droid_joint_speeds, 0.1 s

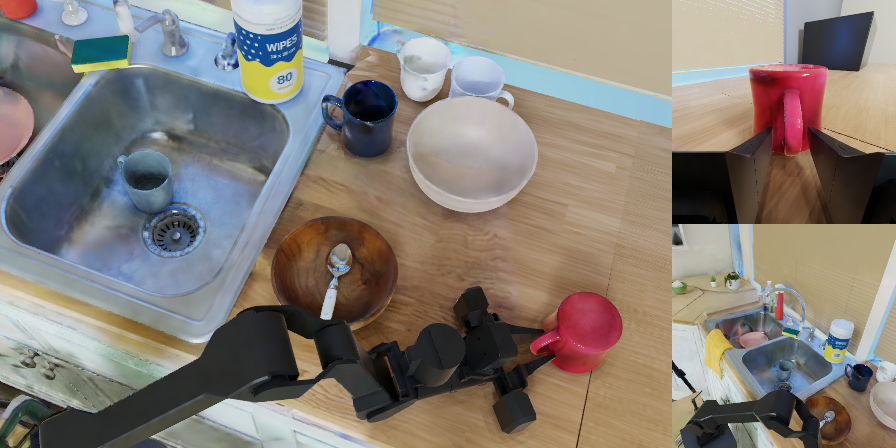R joints -53 149 73 69 0 0, 362 -483 28, 59 -79 -12, -80 -60 -1, 31. Camera -33 -339 898, 47 18 -86, 36 -93 0

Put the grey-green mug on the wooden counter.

[0.00, 0.01, 0.01, 0.00, 0.00, 0.00, 0.62]
